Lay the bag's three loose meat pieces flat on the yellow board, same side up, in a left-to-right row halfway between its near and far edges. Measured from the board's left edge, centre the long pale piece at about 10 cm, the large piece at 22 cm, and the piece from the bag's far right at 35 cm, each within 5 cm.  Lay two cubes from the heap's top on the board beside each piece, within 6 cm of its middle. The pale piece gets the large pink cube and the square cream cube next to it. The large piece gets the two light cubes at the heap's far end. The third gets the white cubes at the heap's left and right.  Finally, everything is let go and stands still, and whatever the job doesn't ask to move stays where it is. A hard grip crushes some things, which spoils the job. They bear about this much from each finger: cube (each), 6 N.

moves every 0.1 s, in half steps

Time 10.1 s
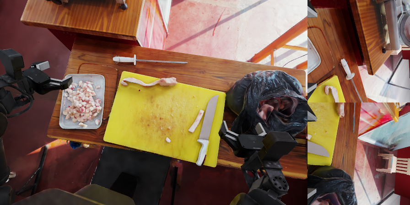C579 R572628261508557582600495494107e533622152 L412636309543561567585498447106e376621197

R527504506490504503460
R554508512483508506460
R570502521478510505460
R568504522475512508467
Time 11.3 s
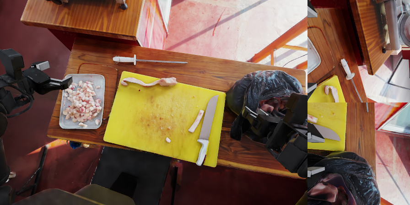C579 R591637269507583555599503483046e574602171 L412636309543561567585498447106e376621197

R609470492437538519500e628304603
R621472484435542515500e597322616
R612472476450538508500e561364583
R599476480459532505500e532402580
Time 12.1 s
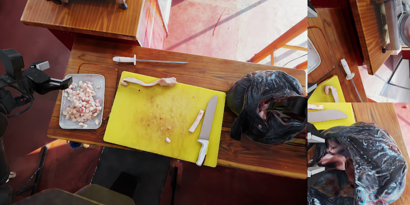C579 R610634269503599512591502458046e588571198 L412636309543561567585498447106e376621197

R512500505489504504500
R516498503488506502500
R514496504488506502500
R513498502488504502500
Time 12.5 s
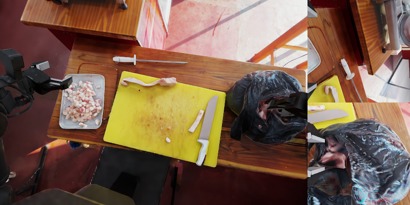C579 R612635269500600505589502455046e588564205 L412636309543561567585498447106e376621197

R513498502490504501500
R511496503494502500500
R509496501
R504498501
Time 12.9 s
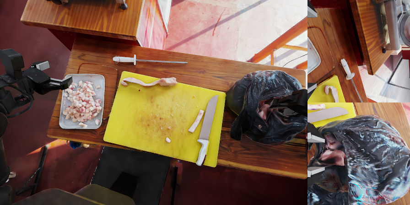C579 R614634270500600500589500454046e586559211 L412636309543561567585498447106e376621197

hold
hold
hold
R499524496
R499548490500502500500
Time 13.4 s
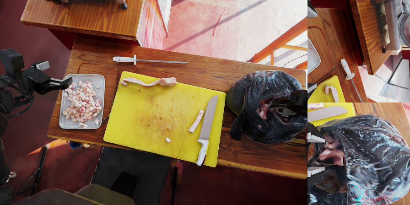C579 R614636270500600500589500454046e586559211 L412636309543561567585498447106e376621197

R500562487
R503562491
R501550496500502500500
R497540499
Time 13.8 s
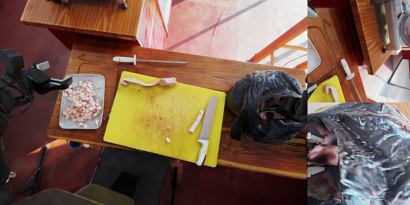C579 R615648268500600500588500452046e586564209 L412636309543561567585498447106e376621197

R497530499e500498500
R497522499e502492499
R502516493
R501514496
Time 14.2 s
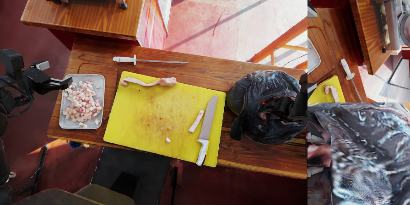C579 R614652268500600500588500452046e586564209 L412636309543561567585498447106e376621197

R500510500
R504508505
R502504506500500500460
R499500503500500500460
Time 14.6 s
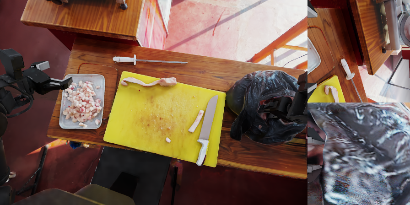C579 R615654268500600500588500452031e585565211 L412636309543561567585498447106e376621197

R500500500500500500466
R500500500500500500472
R500500500500500500472
R502500499500500500472
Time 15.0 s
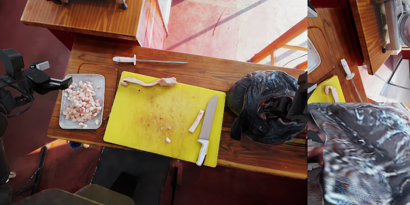C579 R614654268500600500588500452028e585565211 L412636309543561567585498447106e376621197

R501496504
R502494508
R499482509
R494470508
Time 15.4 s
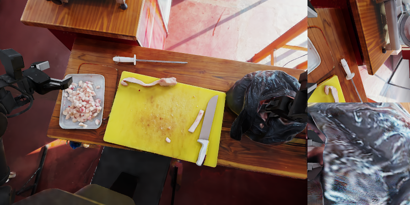C579 R614652269500600499588500452028e585564211 L412636309543561567585498447106e376621197

R483452506
R475438502
R467432496e519466460
R462432493e519464454
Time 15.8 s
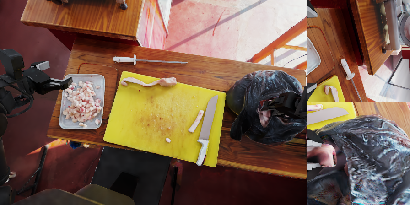C579 R609641269499600500588501452028e587560207 L412636309543561567585498447106e376621197

R480460490
R495488497
hold
hold
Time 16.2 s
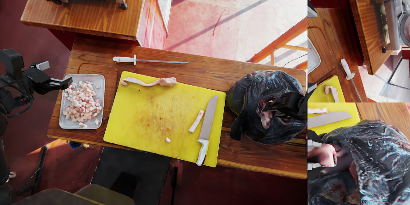C579 R607636268500600500588500452028e589557203 L412636309543561567585498447106e376621197

hold
R471498507
R444496514
R430496512500500500490
R432496510
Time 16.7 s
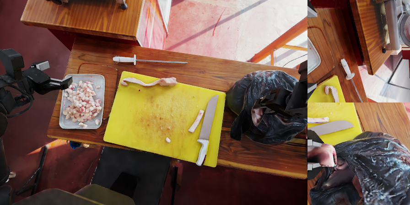C579 R596636271500600500587500451028e590557201 L412636309543561567585498447106e376621197

R429498508500502500490
R428498511
R428502506
R428506506
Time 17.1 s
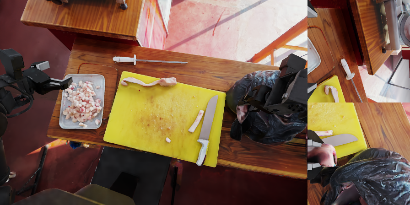C579 R582635273501600501586500450028e590558199 L412636309543561567585498447106e376621197

R427510503
R427512503499500503490
R427516501
R429520500500500500490
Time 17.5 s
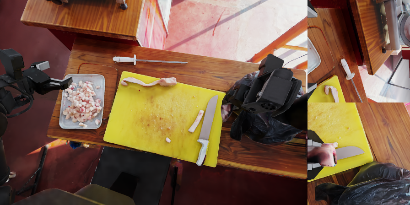C579 R568638274500600501586500449028e590559200 L412636309543561567585498447106e376621197

R426522499
R426522499
R429522500498500501490
R429520500
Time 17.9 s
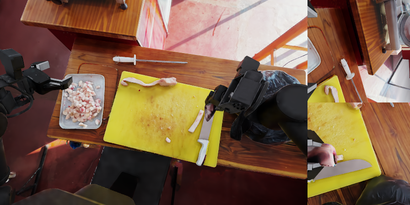C579 R554642275500600501585500448028e588561203 L412636309543561567585498447106e376621197

R428520498
R428522498e489526525
R429522500e487528525
R425520501501500502490
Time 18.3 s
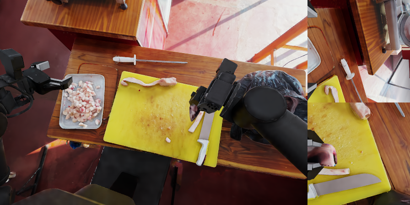C579 R540646275500600500585500447028e586566209 L412636309543561567585498447106e376621197

R427518501
R429520500
R429520500498500501490
R428522498
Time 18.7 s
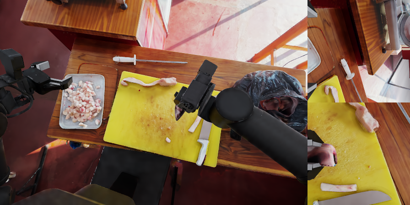C579 R526650276500600500585500447028e582570216 L412636309543561567585498447106e376621197

R429522500
R429522500
R428520498500500500490
R428520498
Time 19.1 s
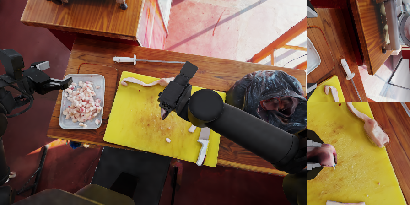C579 R514653277500600500584500446027e577574223 L412636309543561567585498447106e376621197

R428520498
R429522500500500500490e457514543
R430522500e455510544
R431520501
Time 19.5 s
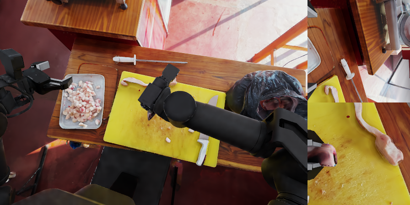C579 R498658277500600501584500446027e567578232 L412636309543561567585498447106e376621197

R432520503498502501490
R431522501
R430524500
R432524499
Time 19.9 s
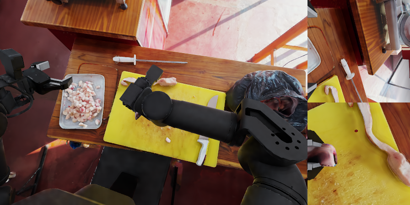C579 R484662278500600500583500445027e557582238 L412636309543561567585498447106e376621197

R444536497e449516525
R457542497e458516518
R475536495
R487532498
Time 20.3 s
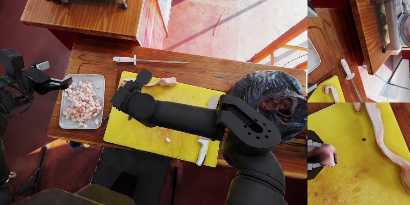C579 R476669277500600500584500445027e549586241 L412636309543561567585498447106e376621197

R496532499
R497530499
R497524497
R497518499
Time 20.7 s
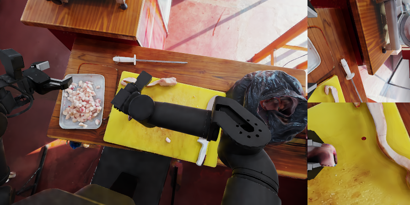C579 R476674277500600500583500445027e547588241 L412636309543561567585498447106e376621197

R497514499
R498512501
R497512499
R497510499
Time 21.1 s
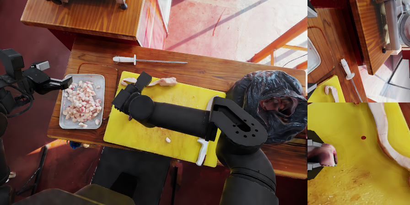C579 R476677277500600500583500445027e547589241 L412636309543561567585498447106e376621197

R499508503
R501504508
R502502506500502500519
R499500503500502500519
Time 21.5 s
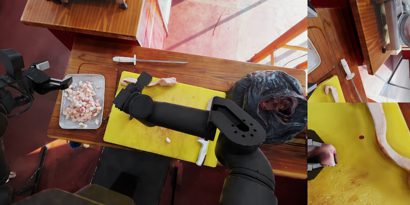C579 R476677278500600500583500445035e546589241 L412636309543561567585498447106e376621197

R498500501501500502517
R497500499501500502505
hold
hold
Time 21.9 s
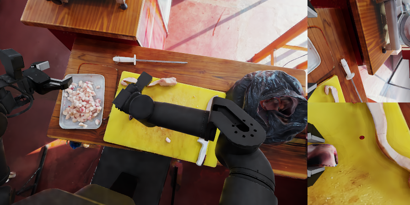C579 R476677278500600500583500444045e547589241 L412636309543561567585498447106e376621197

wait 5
R501470504
R502442508
R512430511502498499500
R525434505
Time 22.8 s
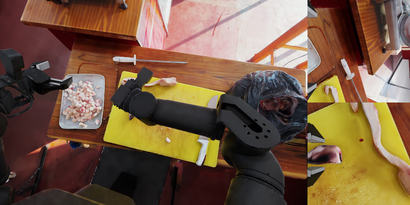C579 R478667279500600500583500445045e550585241 L412636309543561567585498447106e376621197

R544454498504494499534
R558468496506490498534
R568480495503490497523
R570482496503490497506
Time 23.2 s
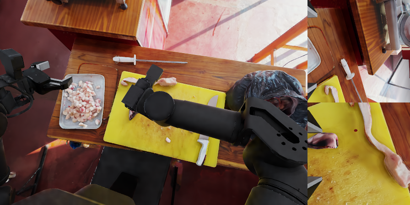C579 R489661278501600503587500450079e560579237 L412636309543561567585498447106e376621197

R570482496503490497500
R570482496503492497500
R570482496505492496500
R570482496505490496500e543458469
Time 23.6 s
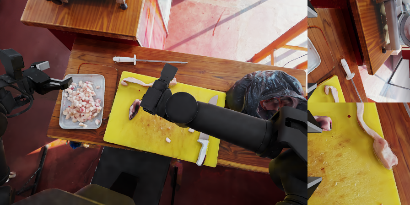C579 R503657277503600506590500456079e570573231 L412636309543561567585498447106e376621197

R570482496503490497500e540458468
R573480497503492495500
R571482498503492497500
R568482497503490497500
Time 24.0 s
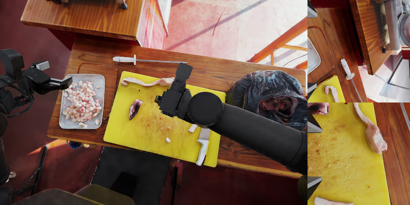C579 R517653276504600508593499463079e578566223 L412636309543561567585498447106e376621197

R571482498505490496500
R570482496505492496500
R570482496503492497500
R570482496503492497500
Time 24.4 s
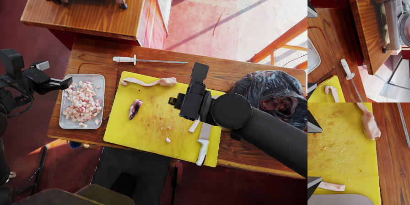C579 R529650275505599511595498469079e583562216 L412636309543561567585498447106e376621197

R573480499503492497500
R573482497503492497500
R571482500505492496500e519496454
R571482498503492497500e517498455
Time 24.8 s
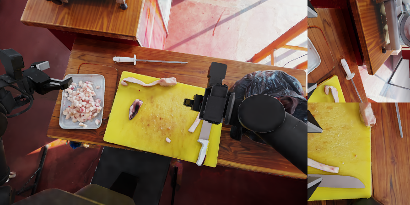C579 R545646274507599515597497477079e588558206 L412636309543561567585498447106e376621197

R569482499504494499500
R571480498503492497500
R571478498503492497500
R570478500505492496500
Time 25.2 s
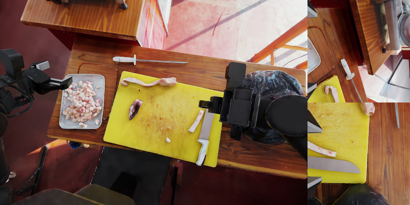C579 R558643273507598517599496483079e590557199 L412636309543561567585498447106e376621197

R571480500505494496500
R571480500504492499500
R571478500504492499500
R571478500505494496500
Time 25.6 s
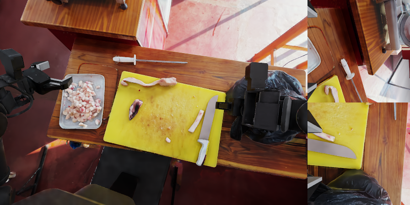C579 R572639273508598520599494490079e591555193 L412636309543561567585498447106e376621197

R570482496505492496500
R570484494505490496500
R571484492505490496500
R571486492505490496500
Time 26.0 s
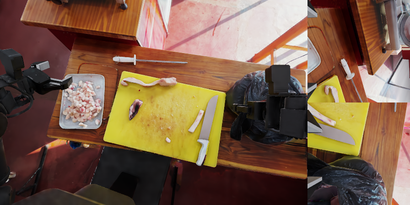C579 R587637271508597525600492498079e592554188 L412636309543561567585498447106e376621197

R564490490505490496500e501508472
R552492491503492497500e502510474
R539498490502494499500
R523500494
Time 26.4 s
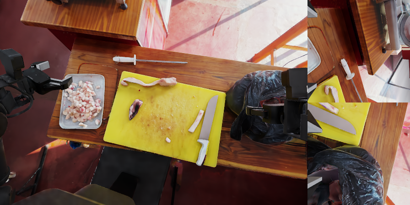C579 R596635270509596528599490504079e592555183 L412636309543561567585498447106e376621197

R519500494502496499500
R521500493502494499500
R521500493502496499500
R515500495
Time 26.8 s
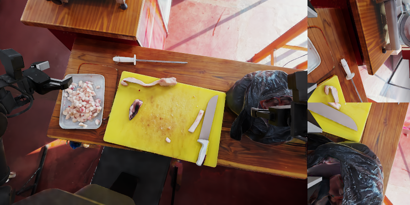C579 R601635269508595529599489507079e592555181 L412636309543561567585498447106e376621197

R511500496502496499500
R511500496
R509502495
R510502497500498500500
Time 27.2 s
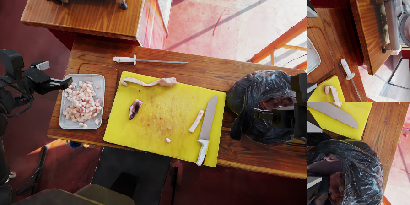C579 R603635268508595530599489509079e592555180 L412636309543561567585498447106e376621197

R510502497
R508500498
R506500498
hold
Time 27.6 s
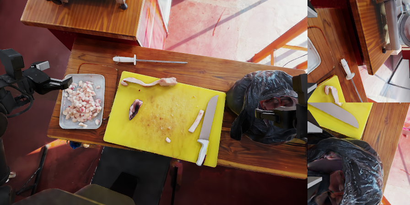C579 R604635268508595530599489509079e592555179 L412636309543561567585498447106e376621197

hold
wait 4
R518518505
R537536511
R542546514498498501500
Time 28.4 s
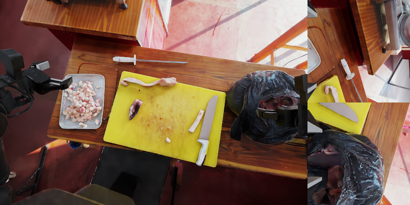C579 R609639270508595531599489509079e592556182 L412636309543561567585498447106e376621197

R544546517
R545546521
R547546521
R547546521
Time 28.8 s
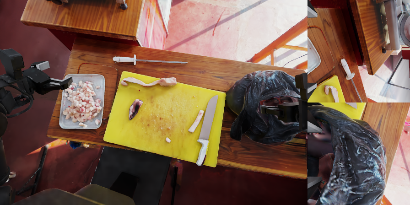C579 R619647275507595531599489510079e592558189 L412636309543561567585498447106e376621197

R547546522
R540542521
R535538518
R520530510
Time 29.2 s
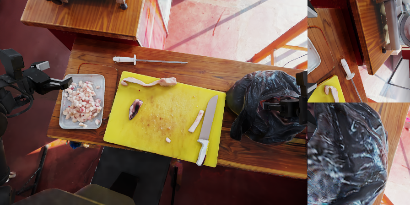C579 R627655279507595531599489510079e590562197 L412636309543561567585498447106e376621197

R508526504
R499522504
R495522504
R494516506
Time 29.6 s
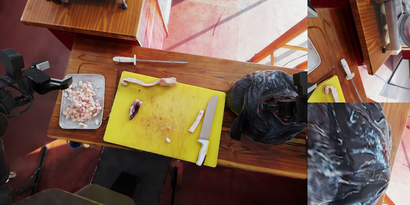C579 R628658279508595530599488510079e589563200 L412636309543561567585498447106e376621197

R495510510
R494506508500498500488
R495504504500498500488e499510498
R496504501500498500491
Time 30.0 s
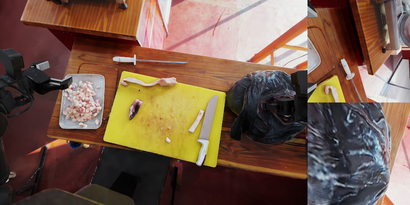C579 R628659281508595530599488511069e589565201 L412636309543561567585498447106e376621197

R496502501
R496502501
hold
hold
R498500501501500502460
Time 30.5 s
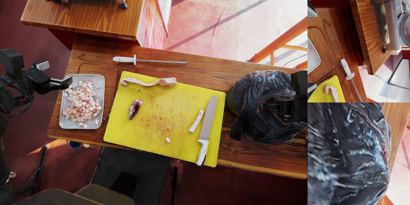C579 R628659280508595530599488510066e589565200 L412636309543561567585498447106e376621197

R498500501501500502460
R498502501500500500460
R498502501500500500460
R498500501500500500460
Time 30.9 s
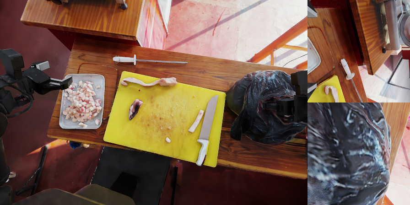C579 R628659281508595531599488510064e589565200 L412636309543561567585498447106e376621197

R499498503
R499494504
R496482499
R492472494
R484452489
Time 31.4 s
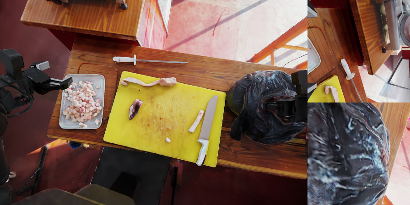C579 R626656279508595530599489511064e590563198 L412636309543561567585498447106e376621197

R471440488
R462430493
R461426496
R466420492
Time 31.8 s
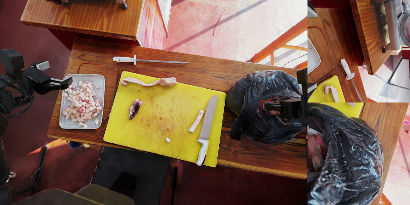C579 R618644276507595529599489511064e592558191 L412636309543561567585498447106e376621197

R465420490
R480448498
R497478505
R504496501
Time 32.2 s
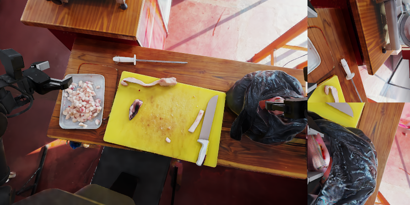C579 R614636275507595530599489511064e592556187 L412636309543561567585498447106e376621197

R504496499
R504496499
R506496500
R504498501
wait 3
R473498500500496500490
R445496499500492500490
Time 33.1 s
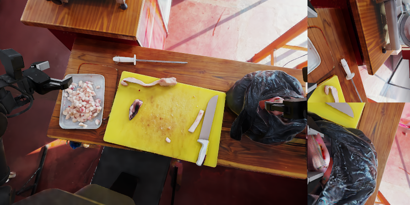C579 R611635275507595531599488512064e592556186 L412636309543561567585498447106e376621197

R426494499500488500490
R428496498500490500490
R427496496501490502490
R429498496498488501490
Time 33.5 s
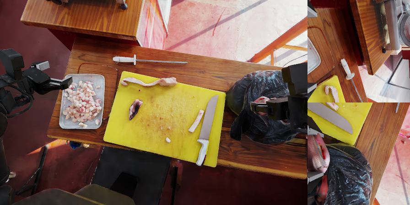C579 R597634275505595531598488519064e592555185 L412636309543561567585498447106e376621197

R429500496498488501490
R425502497500488500490
R425506497500490500490
R425508495499488503490
